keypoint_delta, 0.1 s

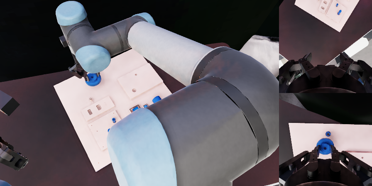R -178 680 452, 0 100 0, 84 0 55, 31. L -280 464 112, 0 100 -3, 87 -2 -49, 85. Camera 753, 0 88 48, 100 0 0

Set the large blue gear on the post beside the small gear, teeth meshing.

R499507500526500517474500483 L500500500
